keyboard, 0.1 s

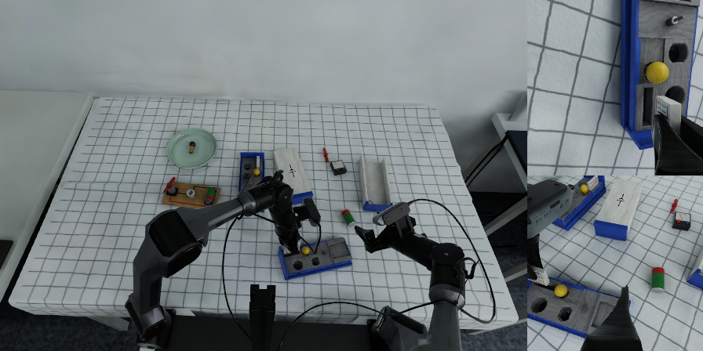R 284 761 359, -40 62 67, 86 0 51, 70. L 84 845 333, 22 95 -22, 22 -27 -94, 9. Camera 928, 1 83 56, 100 -1 0

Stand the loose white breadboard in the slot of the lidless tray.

L> f3 x7
